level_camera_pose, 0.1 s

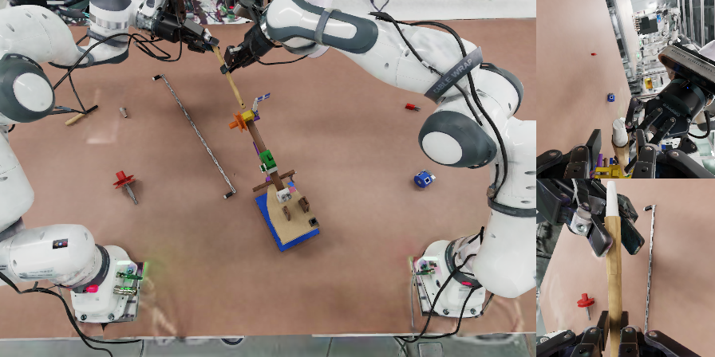R -126 769 622, -72 68 -15, 55 69 48, 13. L -165 754 697, 93 19 -31, 12 -96 -23, 37. Camera 1042, -1 94 34, 100 1 0
R469692406428568485555569548013 L459688424593519469512404477037

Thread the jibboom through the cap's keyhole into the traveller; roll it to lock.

R469692405428568485555569547000 L459688424594519470512403477036
